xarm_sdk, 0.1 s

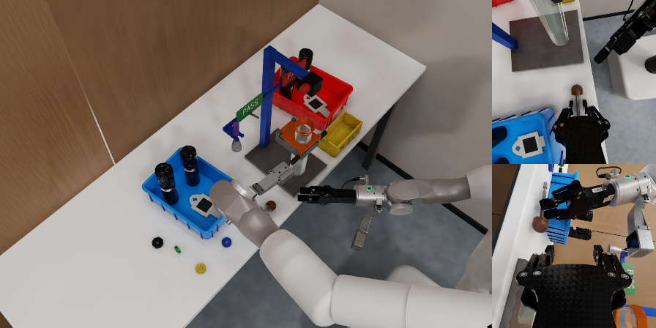R 476 49 79, 76 65 0, -11 13 98, 54. L 539 141 21, 2 -45 -89, -100 7 -5, 24. Camera 168 610 1183, 37 -40 -84, -73 -68 0
right.set_servo_cartesian([476.0, 48.6, 79.0, 90.0, 10.0, 130.5])
right.set_gripper_position(629)
left.set_servo_cartesian([539.3, 141.2, 20.8, -176.5, -26.3, -95.6])
left.set_gripper_position(288)

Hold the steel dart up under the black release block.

right.set_servo_cartesian([475.9, 48.5, 79.2, 90.0, 10.0, 130.4])
right.set_gripper_position(634)
left.set_servo_cartesian([538.7, 140.6, 15.0, -176.6, -26.2, -95.6])
left.set_gripper_position(281)
